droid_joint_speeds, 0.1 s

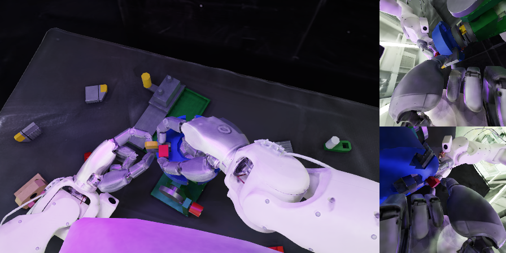R joints 106 -37 -27 116 -60 -18 -19, 364 97 234, -16 71 -69, -97 -22 0, 28, tips -45 -75 199, -41 -109 199, -21 -75 99, -2 -79 92, 15 -87 82. L joints -5 -48 61 108 -70 -23 25, 374 126 190, 34 -94 5, 94 34 -4, 7, tips -40 89 191, -40 104 193, -20 75 102, 0 77 96, 19 83 84. Camera 187 3 796, 38 9 -92, 24 -97 0

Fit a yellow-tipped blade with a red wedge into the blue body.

[0.02, -0.02, 0.01, 0.00, 0.01, 0.02, 0.01, 0.68, 0.000, 0.000, 0.000, 0.000, 0.000, 0.000, 0.000, 0.000, 0.000, 0.000, 0.000, 0.000, 0.000, 0.000, 0.000, 0.00, 0.00, 0.00, 0.00, 0.00, 0.00, 0.00, 1.00, 0.000, 0.000, 0.000, 0.000, 0.000, 0.000, 0.000, 0.000, 0.000, 0.000, 0.000, 0.000, 0.000, 0.000, 0.000]
